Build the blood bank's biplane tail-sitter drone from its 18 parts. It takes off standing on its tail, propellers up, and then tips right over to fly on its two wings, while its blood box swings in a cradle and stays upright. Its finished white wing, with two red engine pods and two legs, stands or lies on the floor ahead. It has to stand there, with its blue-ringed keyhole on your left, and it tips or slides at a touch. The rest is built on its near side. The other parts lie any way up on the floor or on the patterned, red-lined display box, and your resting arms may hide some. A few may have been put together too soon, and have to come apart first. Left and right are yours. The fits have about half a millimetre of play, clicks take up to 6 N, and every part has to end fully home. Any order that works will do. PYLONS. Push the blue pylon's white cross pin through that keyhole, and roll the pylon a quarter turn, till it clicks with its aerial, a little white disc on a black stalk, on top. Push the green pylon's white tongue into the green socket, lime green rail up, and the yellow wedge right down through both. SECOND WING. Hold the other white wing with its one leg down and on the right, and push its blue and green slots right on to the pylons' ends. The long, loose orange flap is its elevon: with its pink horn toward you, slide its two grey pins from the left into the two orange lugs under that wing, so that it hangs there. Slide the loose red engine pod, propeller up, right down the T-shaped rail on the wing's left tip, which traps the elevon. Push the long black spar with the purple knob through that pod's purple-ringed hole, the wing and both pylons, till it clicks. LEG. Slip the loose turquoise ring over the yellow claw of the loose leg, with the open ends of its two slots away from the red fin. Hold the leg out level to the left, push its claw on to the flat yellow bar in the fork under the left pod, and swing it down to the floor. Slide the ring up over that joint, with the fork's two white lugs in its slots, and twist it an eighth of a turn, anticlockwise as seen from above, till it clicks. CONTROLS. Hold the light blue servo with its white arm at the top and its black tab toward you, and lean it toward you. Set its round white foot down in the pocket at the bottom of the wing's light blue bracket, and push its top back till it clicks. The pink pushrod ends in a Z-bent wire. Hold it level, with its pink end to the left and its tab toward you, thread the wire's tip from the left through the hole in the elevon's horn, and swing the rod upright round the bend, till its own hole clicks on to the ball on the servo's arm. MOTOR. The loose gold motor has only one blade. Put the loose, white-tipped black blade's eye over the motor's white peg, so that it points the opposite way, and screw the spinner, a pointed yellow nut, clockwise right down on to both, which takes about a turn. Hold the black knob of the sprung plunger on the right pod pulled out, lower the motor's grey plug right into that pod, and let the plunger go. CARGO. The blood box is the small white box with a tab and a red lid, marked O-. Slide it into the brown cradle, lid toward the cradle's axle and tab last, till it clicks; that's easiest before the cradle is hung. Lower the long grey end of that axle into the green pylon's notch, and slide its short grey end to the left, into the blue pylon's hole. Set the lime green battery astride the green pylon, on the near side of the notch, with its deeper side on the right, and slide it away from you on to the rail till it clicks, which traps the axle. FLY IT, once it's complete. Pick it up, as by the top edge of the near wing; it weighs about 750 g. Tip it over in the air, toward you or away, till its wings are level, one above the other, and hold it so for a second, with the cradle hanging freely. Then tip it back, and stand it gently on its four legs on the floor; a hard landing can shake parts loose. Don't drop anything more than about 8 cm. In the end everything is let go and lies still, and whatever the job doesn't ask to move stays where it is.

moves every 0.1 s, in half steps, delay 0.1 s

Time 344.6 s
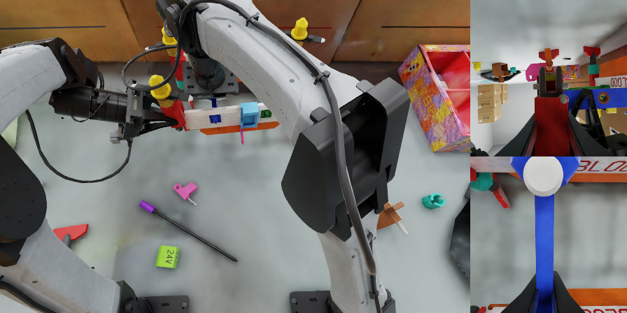C564 R487606338499595530600499506010 L469604321587547514488493599024

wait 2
L500508503500500503490
L499518504500500507490
L500528503497502505490
L502534501493506503490
L502530501493506500490
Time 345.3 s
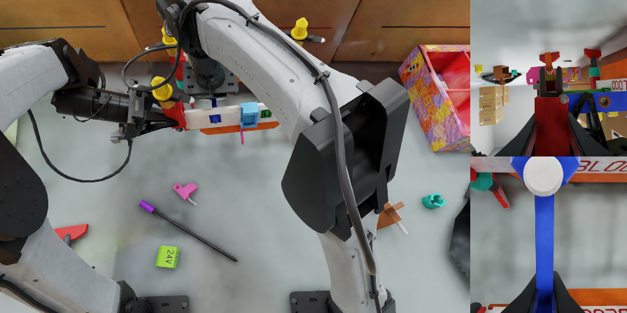C564 R487606338499595530600499506010 L469606321586549512489494599024

L501524498497504498490
L501516496502502497490
L501516496
L501516496503500495490
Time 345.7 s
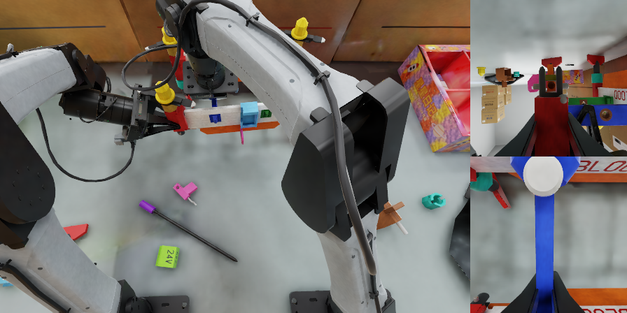C564 R487606339499595531600499506010 L469610322587549510491495599024

L501522496501498498490
L502526497
L502528497499494502490
L502524497499494502490
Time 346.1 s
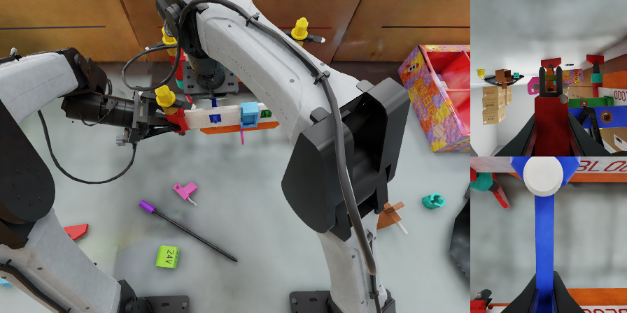C564 R487606339499595531600499506010 L469611322587548511491493599024

L502516497
L501506498
L498504499
L500504497
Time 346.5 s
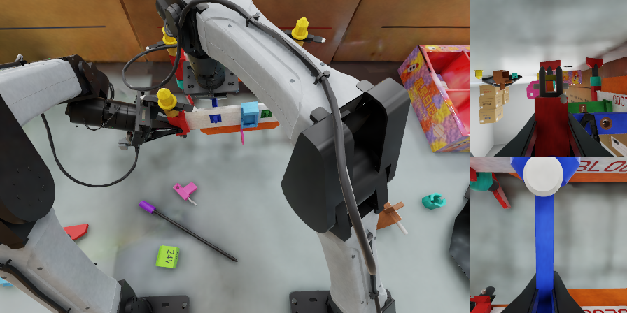C564 R487606339500595531600499506010 L469613321587547512489495599024

L500504497
L500504497
L500504497
L500504497
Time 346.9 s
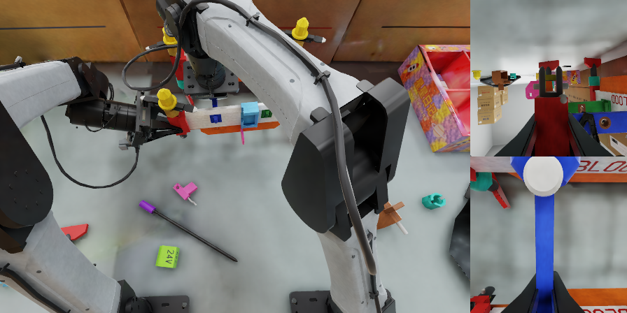C564 R487606339500595531600498506010 L470613321587547513488494599024

L500504497
hold
L498502499
R498498499 L497500500
R498496499 L499498502
R500496497 L500496503
R500494497 L502496504
R500494497 L501498506
R498494499 L498498506
R497492500 L495498507
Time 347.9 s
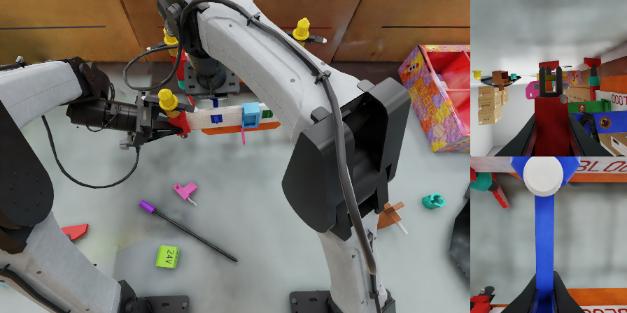C564 R488606338500595530600498505010 L470613321587548513488494599024

R498492499 L494496508
R498492499 L494496508
R498494499 L496496509
R498494499 L498496510
R498494499 L496498512
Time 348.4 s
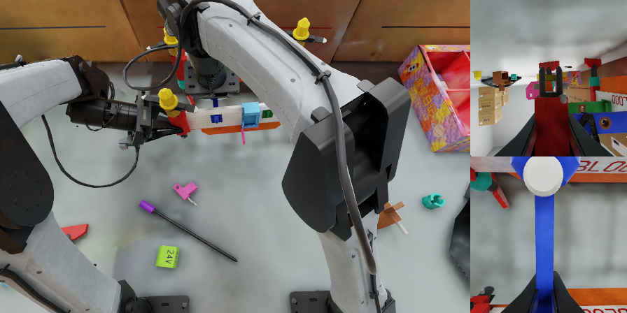C564 R487606339500595530600498505010 L470613321587548513489494599024

R498494499 L496498512
R498496496 L496500512
R498496496 L498500510
R498498496 L498500510
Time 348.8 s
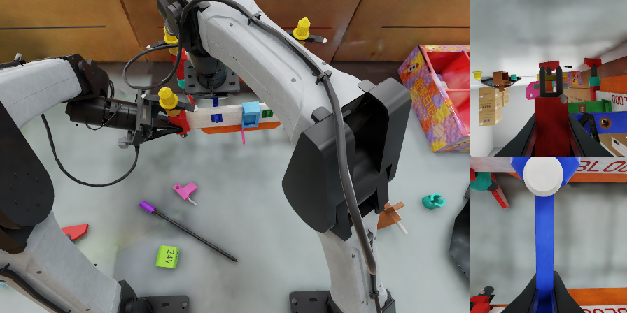C564 R488606339500595531600498505010 L470613322587549513489494599024

R500498497 L498500510
R500498497 L498500510
R500498497 L496502509
R498498496 L496504509
R498500496 L495504507
R499500494 L497504505
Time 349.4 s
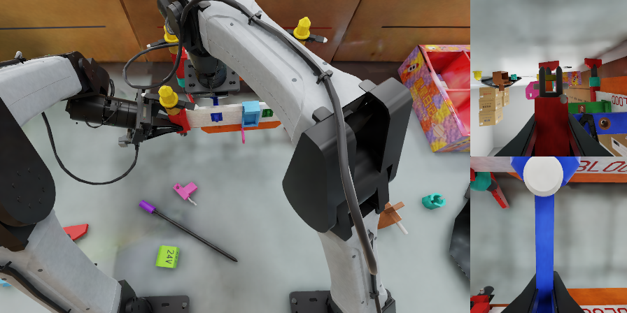C564 R488606339500595531600498505010 L470613322587549512489494599024

R499500494 L496504502
R499500494 L496504502
R499500494 L496504502
R499500494 L499504502
R499500494 L499504502
R501500496 L499504502
R501500496 L499504502
R501500496
R501500496
R501500496
R501500496
R501500496
R500500497 L499500502497500500490
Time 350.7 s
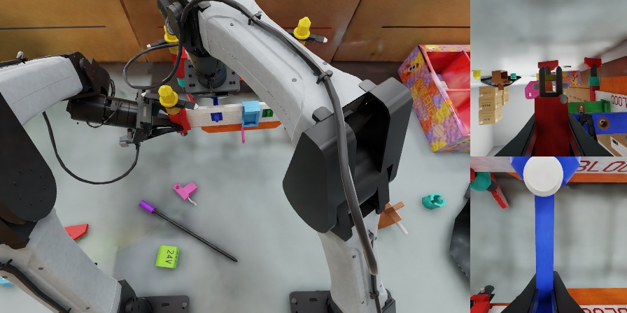C564 R488606339500595531600498505010 L470613323587548512489494599024

R500500497496498499491 L498500503494500501490
L499498504
R500500500 L501498506497496500490
L502500504499498502490
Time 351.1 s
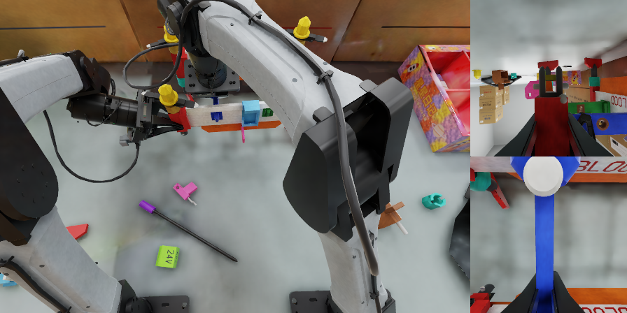C564 R488606339500595531600498505010 L470613323587548512490495599024

R498502503494500501491 L501502506
R498504503 L497504505498500503490
R496508502494500501491 L493508507497502505490
R496514502493500503491 L491510506493502507490
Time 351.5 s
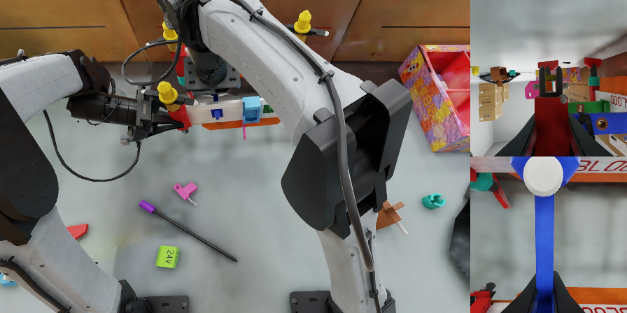C564 R488604339500595532600498506010 L470611324588546512489494599024

R496518499492500501491 L492514504488502506490
R496520499490500500491 L494514501488498506490
R497518500493500500491 L497514498489496505490
R498514499 L498512499494494505490
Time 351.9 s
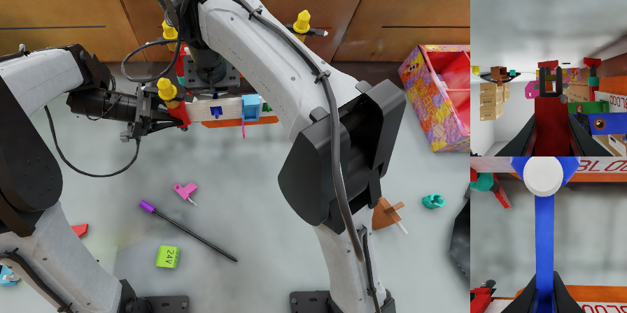C564 R488604340500595530600499506010 L470611325588546511490496599024

R498510499 L497512500499494504490
R500506497 L496510502499498504490
L493506503501500506490
L494502505
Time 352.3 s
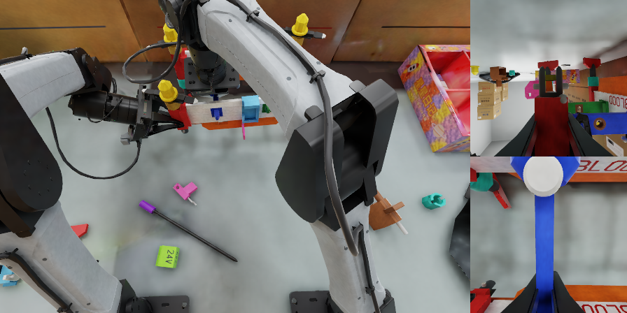C564 R488606340500596528600498506010 L470613325588546511489498599023

L495502507498500506490
L497502505
L497502505
R501500496 L498502503
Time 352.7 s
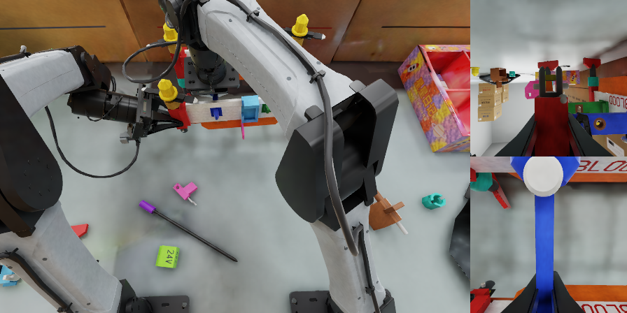C564 R487606340500596529600499506010 L470612325587547511489497599023

R501502496 L498504503
R501500496 L498504503
L498502503
L498502503
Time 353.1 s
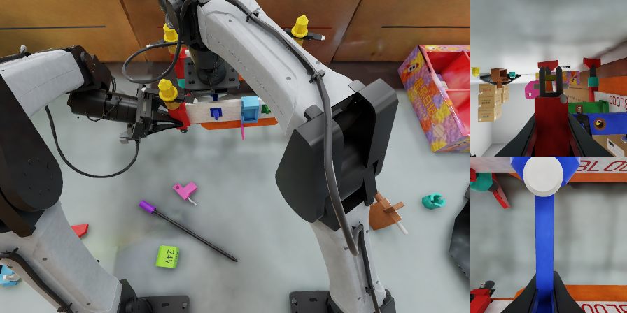C564 R487606340499596528600499506010 L470613325587548511489498599023

L498502503
L498502503
R502498497
R502498497
R502498497
R502498497
R502498497 L499500502499498502523
R502498497 L499500502500498500523
R502498497 L500498503500500500519
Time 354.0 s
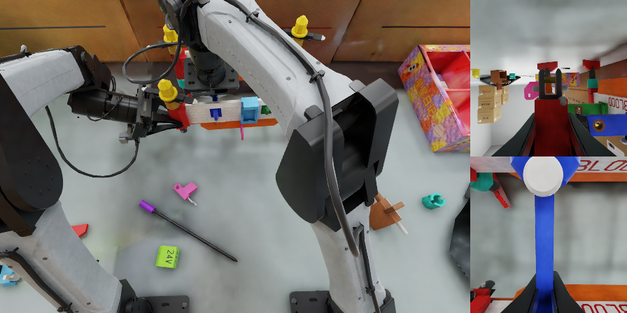C564 R487606339499596527600500506010 L469614326586550511489497599035

R508504513 L505486496
R509508519 L505482496502500494500
R509508519 L505482496502500494500
R507508517 L505482496502500494500
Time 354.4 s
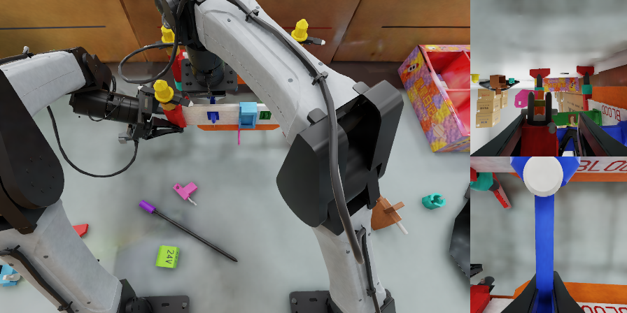C564 R486605337498597526600501505010 L468615326585551511489498599045

R509508516 L505482496502500494500
R507508515 L505482496
R504508512 L507484497
R502508511 L506486499
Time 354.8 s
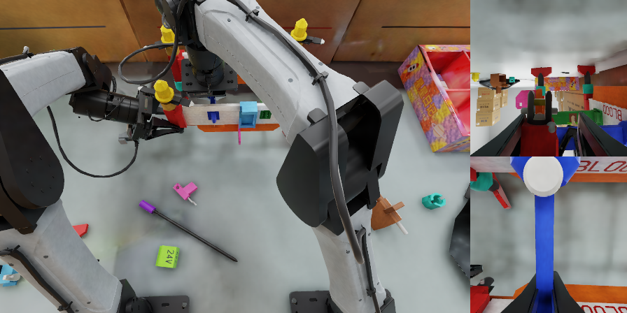C564 R486605337498597526600500506010 L469615326586551510489499599045

R502508511 L503488500
R503508509 L501490498
R501508508 L501492498
R501508506 L501494498
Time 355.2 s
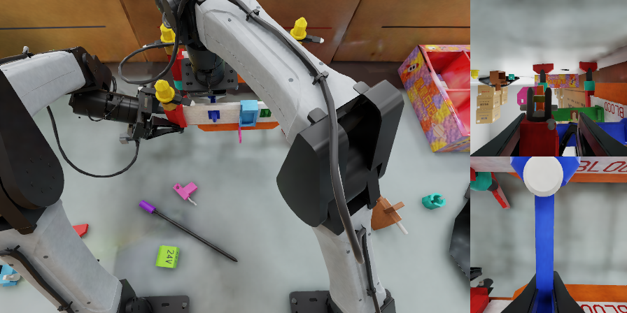C564 R486605338498596527600500507010 L469614326587549511489498599045

R501508506
R500508503
R500508503
R500506503 L500504497
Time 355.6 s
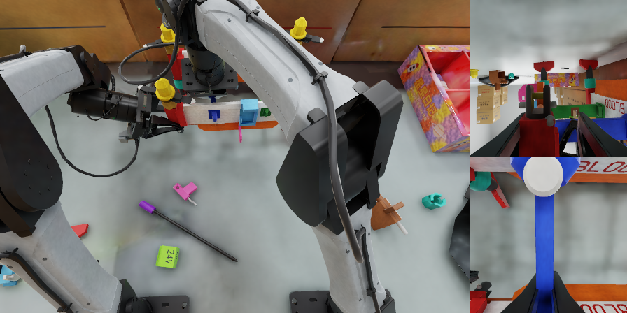C564 R486605338498596527600500507010 L469613326587549511488497599045

R500506503 L500504497
R500506503
hold
hold
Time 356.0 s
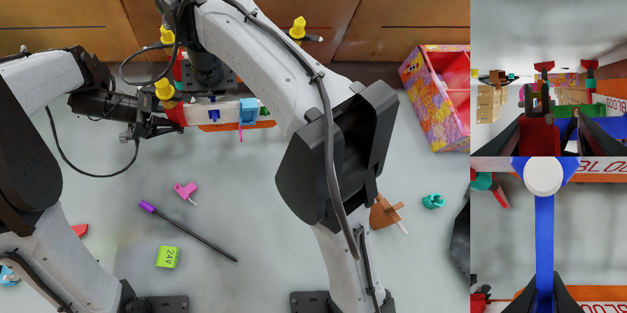C564 R486606338499596527600499508010 L469613326587549511488498599045

hold
hold
L501502496
L500502490
L499502487
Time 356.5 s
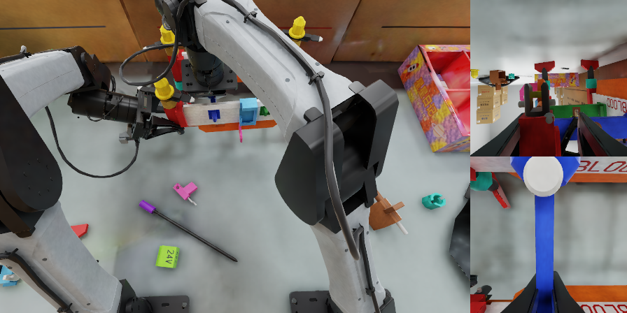C564 R486606338499596527600499508010 L469613325587549511488498599045

L499504487
L500504493
L501502496
hold
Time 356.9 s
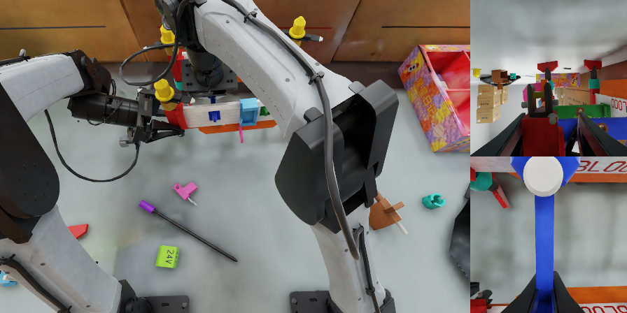C564 R486606338499596527600499508010 L470613323587549511488498599045

hold
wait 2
L496506499
L494508498
L496508499499502502489
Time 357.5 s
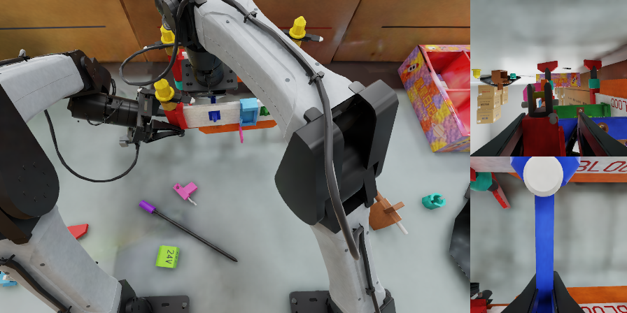C564 R486606339499596528600499507010 L470613323587549511489498599045

L496508499499502502489
L496508499497500500494
L496506499
L496508499
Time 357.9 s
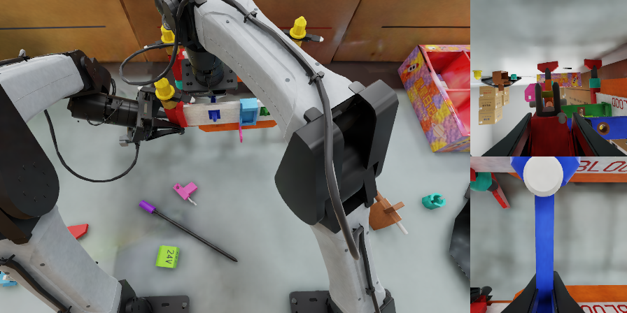C564 R486606339499596528600499507010 L470613323587549511489496599035

L496506499
L496506499497500500487
L497506500497500500487
L497506500499500502489
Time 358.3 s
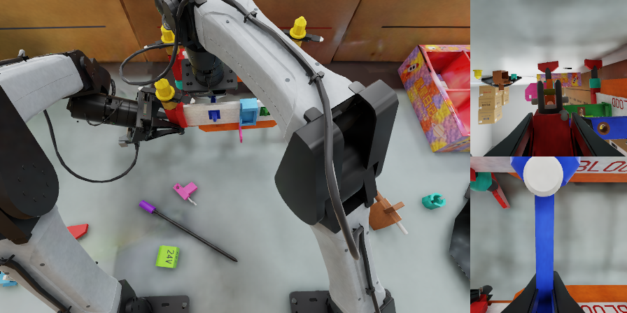C564 R486606339499596528600499507010 L470613323587549511489497599033

L496506502499500502489
L496506502499500502490
L497506500
L497506500
L497504500
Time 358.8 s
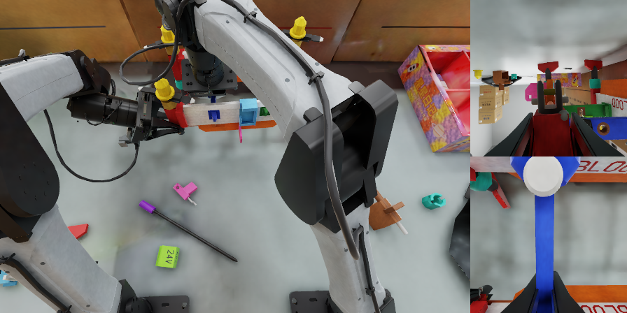C564 R486606339499596528600499507010 L469614323587549510489497599033

L497504500
L498504499
L499506502
L499506502
L499506502
L497506500
L500506500
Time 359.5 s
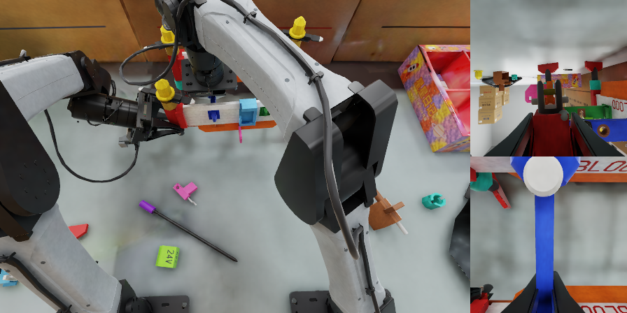C564 R486606339499596528600499507010 L469614323587549510490498599033

L500506500
L500508500
L502508501
L502510501
L500510500
L500510500
L500510500
L500510500
L500510500
L500506500
L500506500
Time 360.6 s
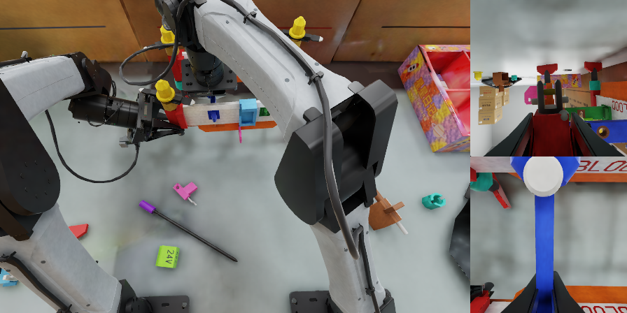C564 R486606339499596527600499507010 L469615323587549511489497599033

L500506497
L500506497
L500504497
hold
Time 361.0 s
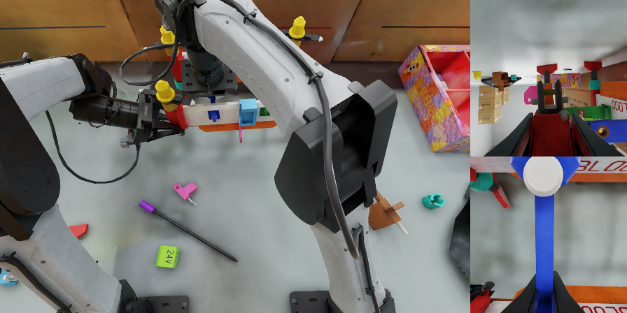C564 R486606339499596527600499507010 L469615323587548511489497599033

hold
L500502500499500502532
L500502500499500502532
L503498500500500497520
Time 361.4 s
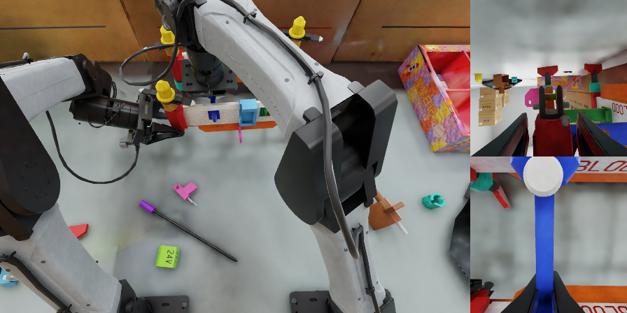C564 R486606339499596527600499507010 L469616323586550510490497599053

L504488501
L504486501
L504486501
L504486501
L504488501
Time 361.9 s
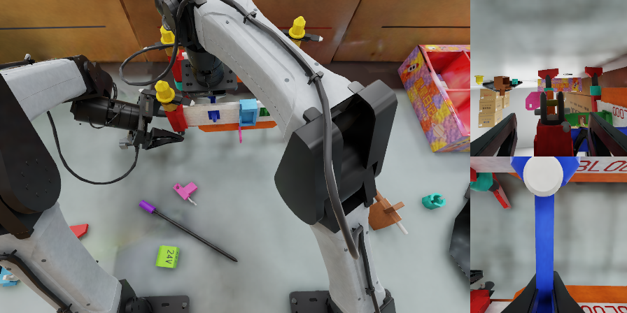C564 R486606339499596527600499507010 L469617323586551510490498599063

L503490500
L502492501
L502494501
L499496502
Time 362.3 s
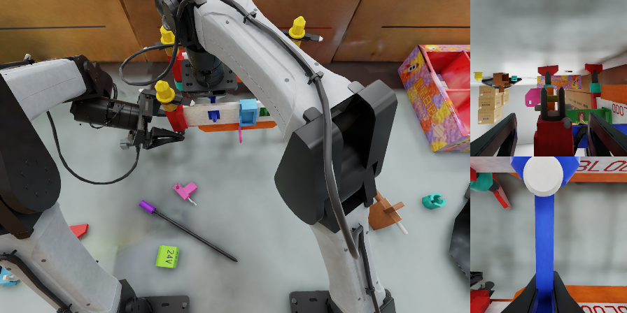C564 R486606339499596527600499507010 L469616323587549510489498599063

L499496502
hold
hold
hold
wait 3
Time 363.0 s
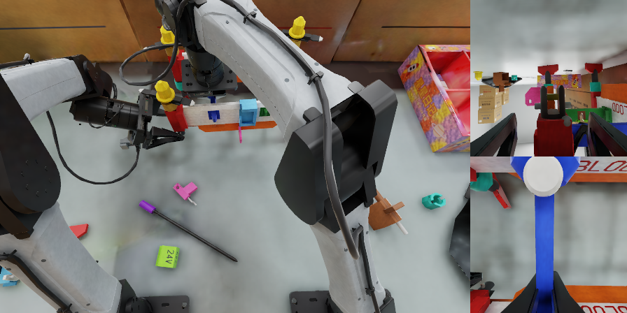C564 R486606339499596527600499507010 L469616323587549510489498599063

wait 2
L493494500
L484488499
L472482498
L466482493
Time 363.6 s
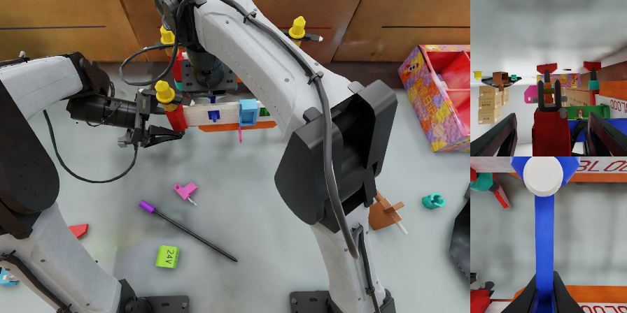C564 R486606339499596527600499507010 L468614324587549511489496599063

L462484488
L461490485494502501500
L465506473494508505500
L467520460494514513500
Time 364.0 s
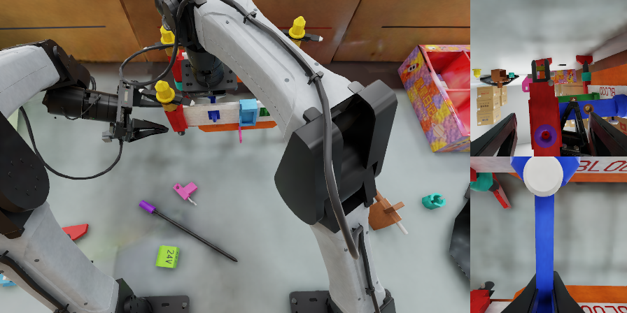C564 R486606339499596527600499507010 L461609324586548514488493599063

L473542437496522524500
L475558424499528533500
L476566412499534540500
L473560410503538544500
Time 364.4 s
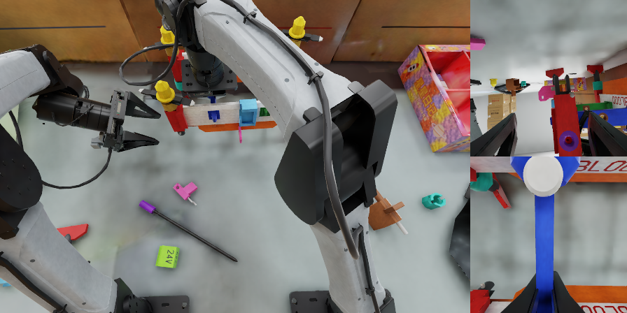C564 R486606339499596527600499507010 L457612318584554509494493600063

L465554414510540546500
L459556415510542546500
L455558415508542545476
L454554419506542543476
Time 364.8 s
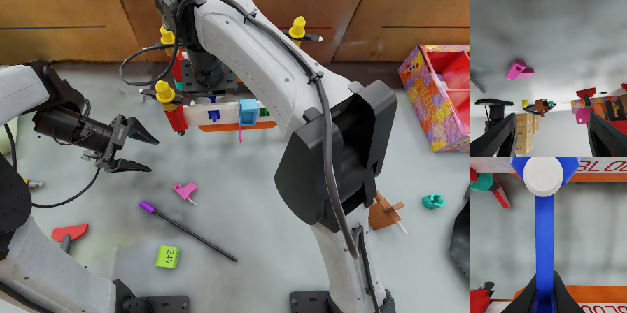C564 R486606339499596527600499507010 L454620303571570494515493599058

L462542439505534535488
L465536449504530529500
L466532454503528527500
L470530452500524524500
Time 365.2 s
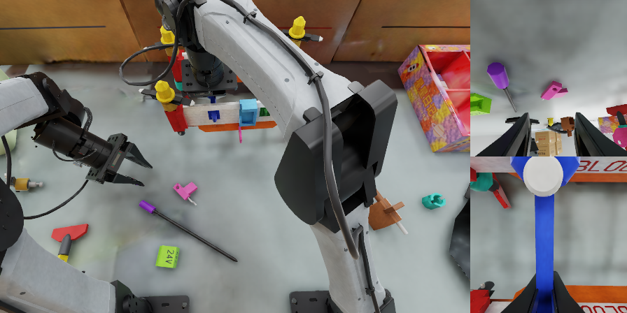C564 R486606339499596527600499507010 L449626294559579486531494595040

L471526458501522523500
L475520466501518520500
L478518472500516517500
L479516473501514516500
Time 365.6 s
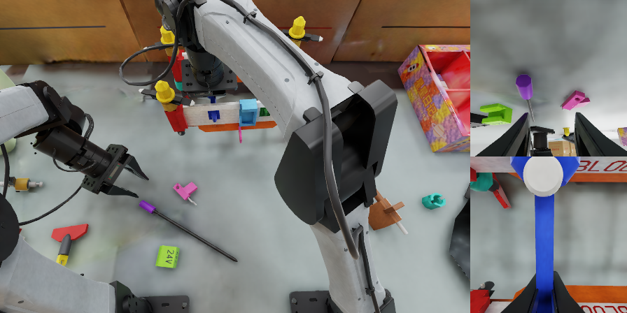C564 R486606339499596527600499507010 L447628289552583481540496592040

L481516475500514514500
L482516473500512514500
L483514476500512514500
L484514477499510512500
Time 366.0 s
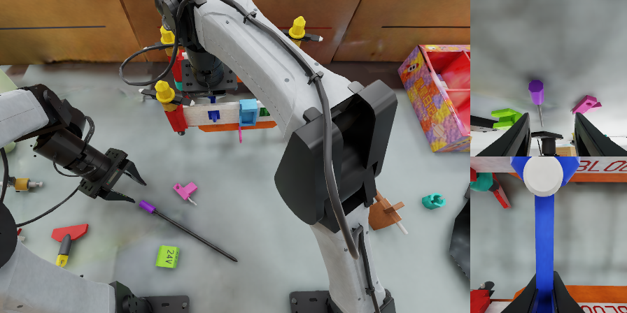C564 R486606339499596527600499507010 L445629287547585478545498589040

L485510482499508512500
L488510486499506509500
L491508489499504509500
L492508490500504507500
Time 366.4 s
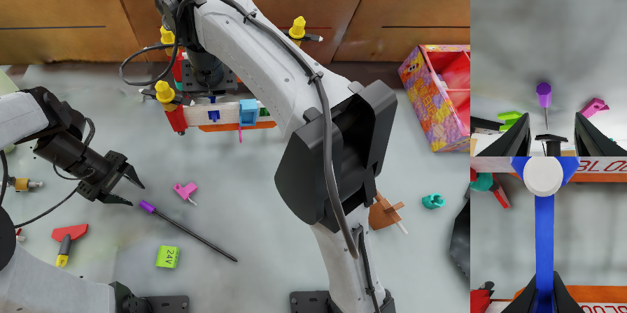C564 R486606339499596527600499507010 L444630285545586477547499588040

L492508490500504507500
L492508490500504507500
L494506491499502504500
L495504497
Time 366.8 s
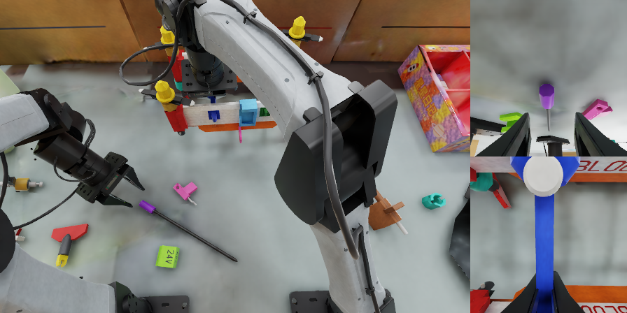C564 R486606339499596527600499507010 L444630284544587477547499588040

hold
hold
hold
hold
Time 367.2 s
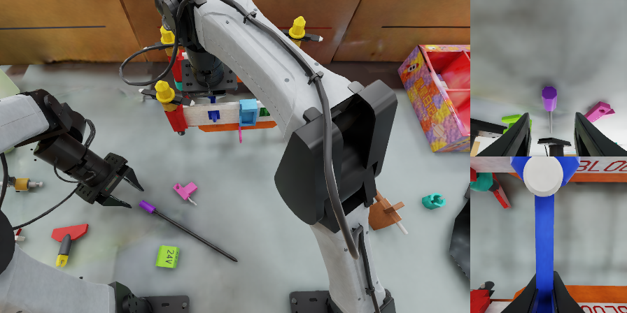C564 R486606339499596527600499507010 L444631284543587477548500588040

hold
L508510496501502498500
L514522490502504497500
L517528490
L517526497
L515522503506502499500
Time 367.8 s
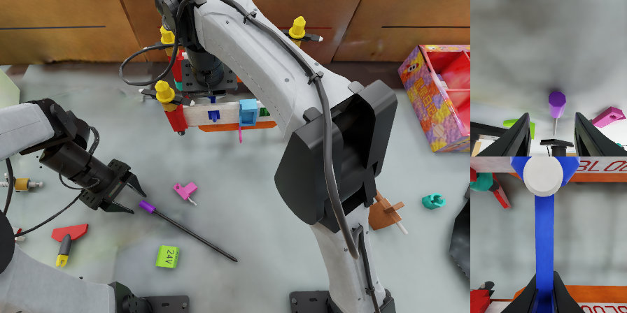C564 R486606339499596527600499507010 L445634281543587476548500587040

L513516506
L513514506
L513514506
L517516504
